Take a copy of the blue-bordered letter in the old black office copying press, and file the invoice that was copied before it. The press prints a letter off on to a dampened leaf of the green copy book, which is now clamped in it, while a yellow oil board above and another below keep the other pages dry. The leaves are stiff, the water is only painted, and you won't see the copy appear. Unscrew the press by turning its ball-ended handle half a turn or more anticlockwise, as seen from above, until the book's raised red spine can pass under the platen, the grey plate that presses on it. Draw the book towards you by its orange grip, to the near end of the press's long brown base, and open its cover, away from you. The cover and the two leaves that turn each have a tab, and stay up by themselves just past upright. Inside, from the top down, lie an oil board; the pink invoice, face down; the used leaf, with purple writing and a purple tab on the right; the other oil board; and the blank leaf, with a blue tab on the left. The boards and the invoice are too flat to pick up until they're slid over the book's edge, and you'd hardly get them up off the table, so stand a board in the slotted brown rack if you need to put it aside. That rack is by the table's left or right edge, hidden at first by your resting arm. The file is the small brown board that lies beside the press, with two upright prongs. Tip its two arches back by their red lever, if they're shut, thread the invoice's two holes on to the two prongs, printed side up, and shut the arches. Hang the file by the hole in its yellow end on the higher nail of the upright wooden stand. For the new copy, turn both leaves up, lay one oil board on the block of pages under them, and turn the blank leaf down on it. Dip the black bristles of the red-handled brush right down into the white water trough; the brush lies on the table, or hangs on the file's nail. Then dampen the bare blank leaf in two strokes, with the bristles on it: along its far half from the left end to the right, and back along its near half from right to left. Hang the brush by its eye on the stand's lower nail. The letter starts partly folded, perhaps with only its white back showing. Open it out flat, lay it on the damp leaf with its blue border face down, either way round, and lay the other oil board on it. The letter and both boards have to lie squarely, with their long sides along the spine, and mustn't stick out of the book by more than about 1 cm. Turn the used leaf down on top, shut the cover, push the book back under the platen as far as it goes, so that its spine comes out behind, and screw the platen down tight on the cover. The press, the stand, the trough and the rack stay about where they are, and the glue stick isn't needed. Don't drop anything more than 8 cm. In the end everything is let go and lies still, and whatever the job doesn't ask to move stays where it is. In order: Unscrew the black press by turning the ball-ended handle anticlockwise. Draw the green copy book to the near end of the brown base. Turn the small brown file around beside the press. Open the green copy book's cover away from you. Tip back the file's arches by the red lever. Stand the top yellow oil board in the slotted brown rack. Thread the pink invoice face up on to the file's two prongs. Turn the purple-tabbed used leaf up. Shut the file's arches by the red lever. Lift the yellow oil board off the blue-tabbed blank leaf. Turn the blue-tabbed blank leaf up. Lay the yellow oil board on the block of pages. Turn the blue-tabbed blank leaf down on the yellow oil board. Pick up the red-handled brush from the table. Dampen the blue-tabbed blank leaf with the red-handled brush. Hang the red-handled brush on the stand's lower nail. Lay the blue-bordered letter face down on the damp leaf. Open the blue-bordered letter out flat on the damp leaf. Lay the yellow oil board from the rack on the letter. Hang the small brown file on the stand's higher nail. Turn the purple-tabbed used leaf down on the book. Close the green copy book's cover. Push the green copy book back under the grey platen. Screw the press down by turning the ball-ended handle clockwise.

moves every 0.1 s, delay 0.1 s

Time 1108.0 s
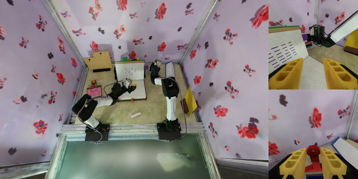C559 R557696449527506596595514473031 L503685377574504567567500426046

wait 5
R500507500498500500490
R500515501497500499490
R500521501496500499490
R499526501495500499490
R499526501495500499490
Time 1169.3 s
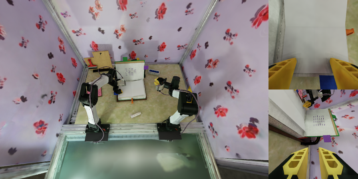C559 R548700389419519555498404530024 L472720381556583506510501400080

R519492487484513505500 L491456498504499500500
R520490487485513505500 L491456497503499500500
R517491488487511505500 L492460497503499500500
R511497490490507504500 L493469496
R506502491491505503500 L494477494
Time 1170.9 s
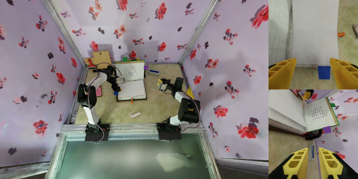C559 R554698386427525563509412546024 L471711380556583506510501401080

R503493495 L498497493
R503493495 L498497493
R503495496 L498497492
R501499497 L498497493
R500502498 L498496493
R500503498 L498495495
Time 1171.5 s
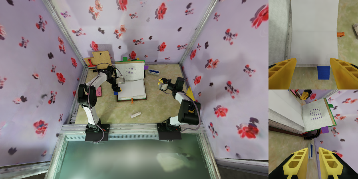C559 R555695385428524565510411544024 L471712380556583506510500400080

R500502498 L498495495
R500502498 L498495495
R500502498 L498495494
R500502498 L498495495
R500502499 L498495495
L498494495
L498494495
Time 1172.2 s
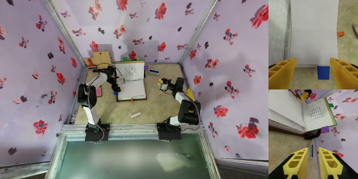C559 R555696385428524565510411545024 L470712380555583505510500400080

L498494495
L499494496
L499494496
L499494496
L498495496
L498495497
L498495497
L499495497
L499495497
R510494495495506502500 L503494499500492501500
R520488490491512503500 L508493500500484502500
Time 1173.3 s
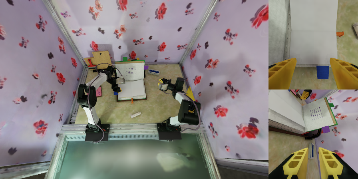C559 R555696385428525565511412546024 L470712379555584505510500401080

R528482486488518505505 L513491503500477502500
R530482484486521506505 L516488509503473501500
R531486484483522507505 L515487516504469500500
R532488484482523508500 L513488518505467500500
R533485484482523508500 L513488520505466500500
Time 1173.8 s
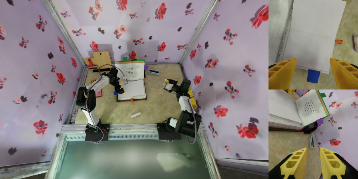C559 R565688379442530576527419552030 L476711376548586513533496406080

R533481484484523507500 L514488521506466499500
R533479481485524507500 L517488525506466499500
R532480479485524508500 L520488528507466498500
R531481476486524508505 L520488528507467498505
R530481475486524508505 L521489527507467497505
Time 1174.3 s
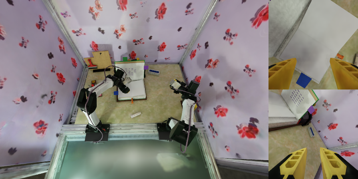C559 R578680372463539585551432553031 L483711378537589528563498422081

R528482473486524508500 L518494523505467499500
R526482472487524508500 L515501518503467501500
R525483470487524508500 L515505518502466502500
R523485469487524508500 L515504519503466501500
R522487469487523509500 L516508522505469499500
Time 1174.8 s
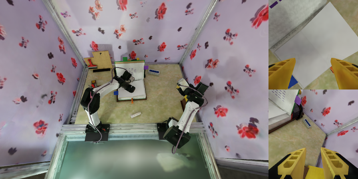C559 R590672362486549586572446543035 L491711379524589538585500447085

R521489469487523509500 L516512524507472497500
R519492472488522509500 L507524519506479499500
R518495474488521508500 L501530516505486500500
R514498480490516507500 L498527514505491500500
R516501481489517507500 L498524512505493500500
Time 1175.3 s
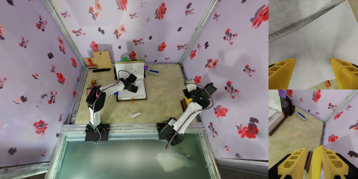C559 R598667352504560580588459526035 L494719380513590542594502467085

R519502480489518507500 L501519514505495500500
R524507481487520508500 L502516515506495499500
R528511482486521509500 L501518513505496500500
R520509488489515507500 L500518511504496500500
R512504493493509503500 L499518509503496501500
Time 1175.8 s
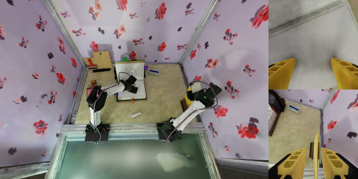C559 R605669345514571569596472509035 L494722381513589545595501469085

R506499496497504500500 L499518508502497501500
R504496498 L498518506501497502500
R504494499 L496503508501498501500
R503494500 L494489510
R504494500 L492475511502499501500
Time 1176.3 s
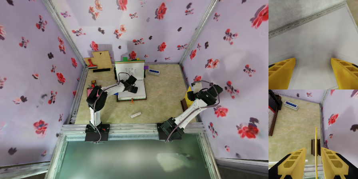C559 R607672344514575564597477505035 L495722382514588546595501469085

R504494500 L494465509
R504494500500500497500 L495458510503500499500
R504494500500500497500 L496462509503500498500
R503494500500500497500 L496462508504499497500
R503494501500500497500 L496464507504499497500
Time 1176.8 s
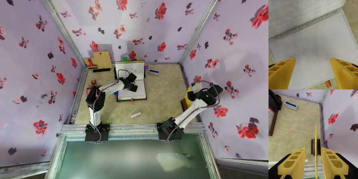C559 R607672344515575564597477505035 L493715382512589544595503468085

R503494501500500497500 L497465508504499497500
R503494501500500497500 L498466509504499497500
R503494501500500497500 L498472510504499497500
R503494501500500497500 L498477510504499497500
R503494501 L499483508504499498500
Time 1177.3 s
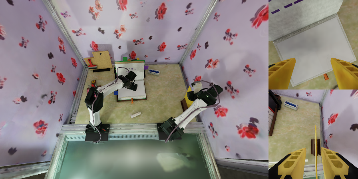C559 R607672344515575564597477504035 L493710381512589543595502468085

R503495501 L501486508504500498500
R503495501 L503488508504500498500
R502495501 L505490507504501498500
R502495501 L506492506504501498500
R502495501 L505493506504501498500
R502495501 L504493507504500498500
R502495501 L504493507504500498500
R502495501 L504493507504500498500
R502495501 L504493507504500498500
R502495501 L504493507504500498500
R502496501 L504493507504500498500
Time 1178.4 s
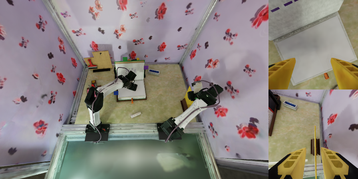C559 R607671344516575564597476504035 L493710381512590542595502468085

R502499501 L504493507504500498500
L503494506503500499500
L502495505
L501495504
L501495504
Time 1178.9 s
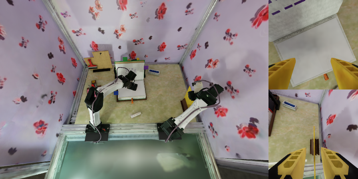C559 R608670344517575564597475504035 L493710382513589543595502468085

L501495504
L501495504
L501495504
L501496504
L501497503
L500499502
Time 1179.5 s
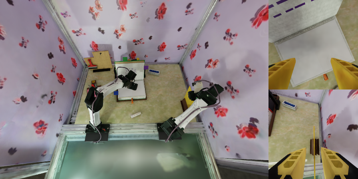C559 R608670344517575564597475504035 L494709382514589544595502468085

L499500502
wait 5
R501506506501499499500 L485498505500498500500
R503513511 L471496508498495500500
R504519516 L460495508497494501500
R506521515 L450495507495492501500
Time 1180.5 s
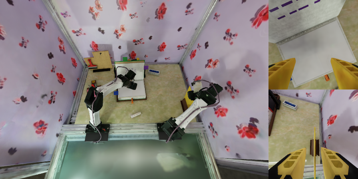C559 R608672345516575564597475506035 L491708385512588545595503470085

R508517515 L448498500493493501500
R510515514502502498500 L449503493490494501500
R509515514502502498500 L450510489488495502500
R508516513502502499500 L451513488487495502500
R508515513502503499500 L452514487486495501500
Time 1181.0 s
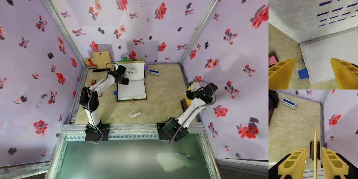C559 R608678350516575564596474507035 L472704392506588546598503482085

R507511510501503499500 L452513488487495500500
R506507507 L452512488487495500500
R505504504 L454512489488495500500
R504504502 L456512490488495499496
R503505502 L457511492488495499500
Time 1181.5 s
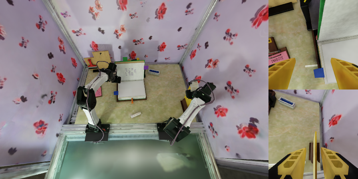C559 R610681352517575564596473506035 L452706395499591540600504492084

R503505502 L458511495488495498500
R503505502501501500465 L460512498489495498500
R503505502501501501465 L461516501489496498500
R502505502501501501487 L462522500487496498500
R502506502 L462524500487496497500
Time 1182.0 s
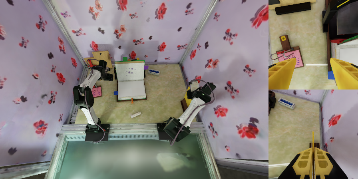C559 R610680352517574564596474505003 L434705400495592538600505502082

R502506502 L462523500488496496500
R502506502 L463522500488496496500
R502506502 L464523499489496496500
R502506502 L465525499489496496500
R502506502 L465527498488496495500
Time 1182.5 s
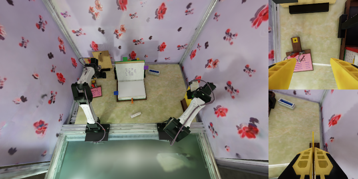C559 R610680352517574564596474504003 L416707405491594534599506511082

R503497501501499501499 L465530498488496494500
R503488500501498503498 L465532497488495494500
R503480499501496504499 L467534495488495494500
R502473499502496504499 L470539494487495493500
R500470499502496503499 L473544492487494492500
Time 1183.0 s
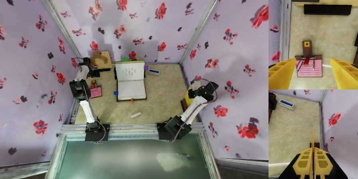C559 R612678353514576564597478504003 L399713411488595530598506519082

R499471500502496503499 L476548490486494491500
R498469500502496503499 L488540487488496492500
R497468499502497503498 L498528487490498492500
R496471499502497503498 L507519486492500493500
R495475499502497503498 L508516487492500493500
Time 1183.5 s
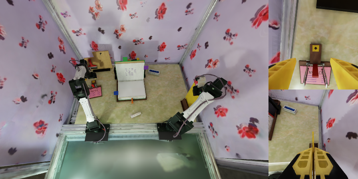C559 R614667353512575565598480505003 L389721412488596524597506525082

R493481498501497504498 L509516487492500493500
R492485498500498506498 L509516487492500493500
R491487498500498506498 L509517487492500493500
R491489498500498506498 L509518486492500493500
R491490497501498506498 L509518486492500493500
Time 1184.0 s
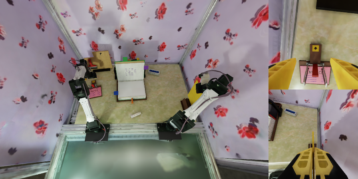C559 R615660353512575565598480506003 L389721412488596524597506525082

R491491497501498505498 L507517488493500494500
R491493498501498505498 L506516489493500495500
R491496499501498504498 L506516489493500495500
R494499498500500504498 L506516489493500495500
R496500496499502504498 L505515490494500495500
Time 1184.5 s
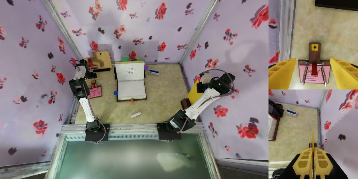C559 R615658353511576564598481505003 L390722411490597522597504525082

R496500496499502504498 L505514490494500495500
R496500497499502504498 L505514490494500495500
R497500497500502504498 L505514490494500496500
R497499497500502503498 L505514490494500496500
R497499497500502503498 L505514490494500496500
R497499497500502503498 L505514490494500496500
R497499497500501503498 L505514490494500496500
R497499497500501503498 L504513491495500496500
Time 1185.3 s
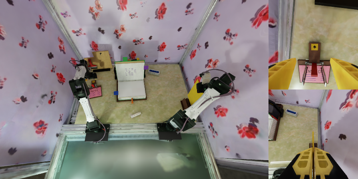C559 R614658352511576564598482505003 L390723411491597521597504525082

R497499497500501503498 L503510493496500497500
R497499497500501503498 L502506495497499498500
R496499497500501503498 L501504495
R496499498 L501503496
R496499499 L500502497
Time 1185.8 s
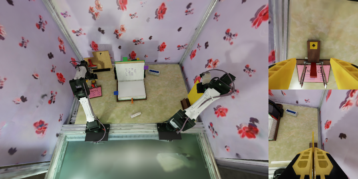C559 R615658352511576564598483504003 L391725409493598518597503524082

R497498500 L500502497
R497498500 L500502498
R497498500 L500502498
R497498500 L500502498
R497498500 L500502498
R497498500 L500502498
R498498500 L500502498
R498499500 L500502498
R498499501 L500501498
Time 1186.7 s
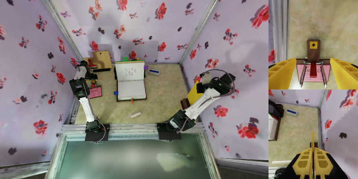C559 R614658352510577563599484504003 L391725409493598518597502524082

R498499501
R498499501
R498499501
R498499501 L500514500500501500500
R498499501 L501526501
L501527501
L500528504502502500500
L500523508504502501500
L500517510505502501500
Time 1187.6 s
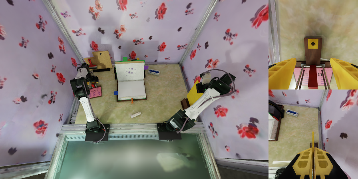C559 R614658352509576564599485504003 L392733406495599513597502524082

L499516510505503502500
L500516509504503501500
L500516508503503501500
L501515507503503501500
L501512506503502501500
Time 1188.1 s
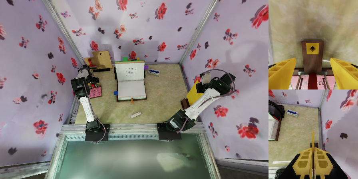C559 R614658352509576564599485504003 L392738407495599515597501524082

L501508506503502501500
L501506506503502501500
L501506506503502501500
L501506506503502501500
L501506506503502501460
L501506506503502501460
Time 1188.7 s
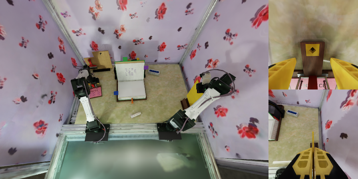C559 R614658352509576564599485504003 L392739407495599515597502524072

L502506505503502501460
L502506504502502501460
L501506504502502501460
L501506503502502501460
L500506503
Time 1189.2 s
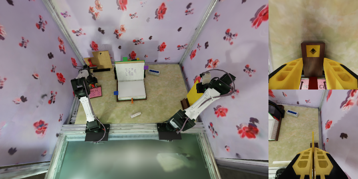C559 R614658352509576564599485504003 L392739408494599515597502524046

L501506503
L498501503502500500490
L497496504501499500490
L497496504
L498496504
L498496505
L498496506
L498496505
L498496505
L498496505
L498496505
L498496506
L498496505
L498496505
L498496504
L498496504
L498496504
L498496504
L498496504
L498496504
L499497503
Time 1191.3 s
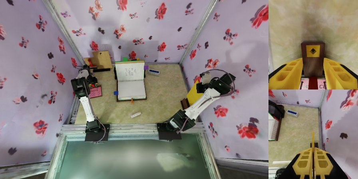C559 R614658352509576564599485504003 L392739408495599516597502524046

L499497502
L499498501
L499498501
L499498501
L499498501
L499498501
L499498501
R487493504500501504498 L499487501
R474487508501503508498 L499477500
R467483509501504510498 L499470500
R465488511501505514498 L505464501504500501490
